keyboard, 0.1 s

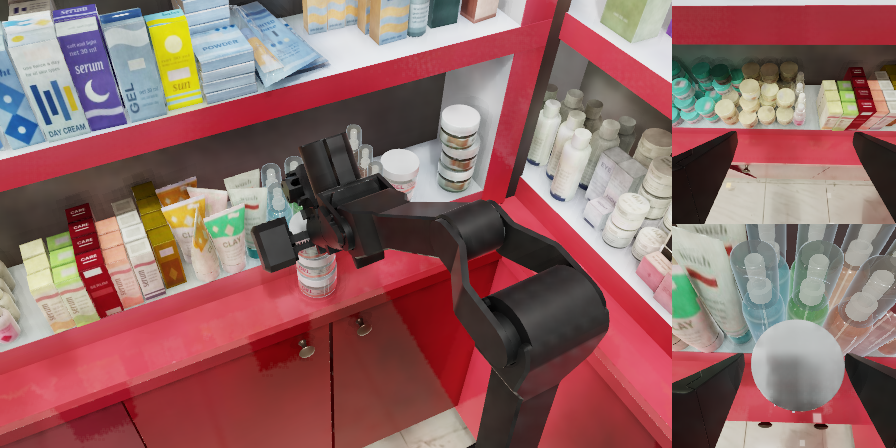R -38 639 597, -30 71 64, 90 0 43, 72. L -414 452 336, -33 66 68, 90 2 43, 86. Camera 724, 0 73 69, 100 1 0

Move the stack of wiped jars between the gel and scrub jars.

R> x3
